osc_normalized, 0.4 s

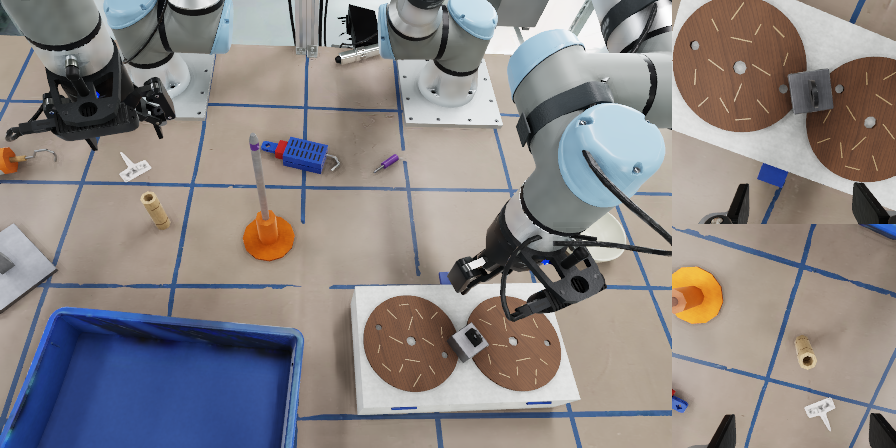R 441 -256 299, -12 -6 -99, 28 -96 3, 88. L 635 264 236, -3 1 -100, 37 -93 -2, 70. Camera 878 10 813, -50 6 -86, 2 100 6

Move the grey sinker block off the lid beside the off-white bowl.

[0.000, 0.000, 0.000, 0.000, 0.000, 0.000, -1.00, 0.107, 0.011, -0.086, 0.000, -0.019, 0.078, -0.59]
